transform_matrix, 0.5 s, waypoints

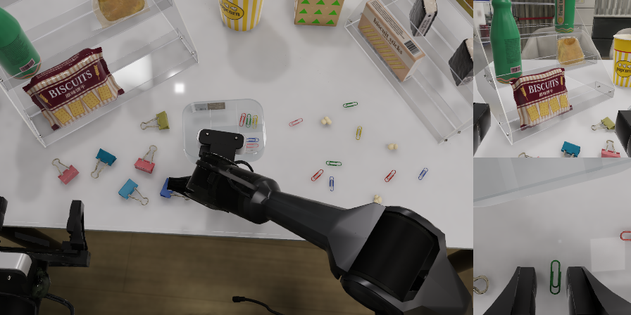R 257 45 21, 21 0 -98, -12 -99 -3, 19. L 180 289 178, 100 -1 -3, -1 -100 -6, 90. Camera 7 6 850, 36 1 -93, 4 -100 0
right matrix: 0.971 -0.117 0.210 0.257 -0.120 -0.993 0.001 0.045 0.208 -0.027 -0.978 0.021; gripper: 0.019
left matrix: 0.034 -0.015 0.999 0.180 -0.061 -0.998 -0.013 0.289 0.998 -0.060 -0.034 0.178; gripper: 0.090

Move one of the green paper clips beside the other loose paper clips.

right matrix: 0.972 -0.112 0.206 0.259 -0.114 -0.993 0.000 0.043 0.204 -0.024 -0.979 0.011
